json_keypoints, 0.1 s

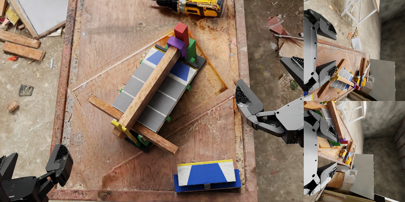R 381 -233 220, 96 14 -25, 15 -99 2, 82. L 375 235 214, 80 -10 -59, -13 -99 -1, 82. Camera 141 -52 849, 36 5 -93, -29 -94 -17
{"right": {"points": [266.3, -249.5, 249.8, 373.8, -182.4, 218.7, 388.9, -283.6, 221.1]}, "left": {"points": [278.1, 246.2, 284.3, 368.0, 183.8, 213.3, 381.3, 285.3, 214.6]}}

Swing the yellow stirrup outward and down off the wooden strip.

{"right": {"points": [262.9, -246.4, 250.8, 368.0, -183.3, 214.5, 384.5, -269.9, 218.8]}, "left": {"points": [281.3, 238.5, 287.0, 369.7, 191.0, 214.3, 381.6, 251.8, 215.4]}}
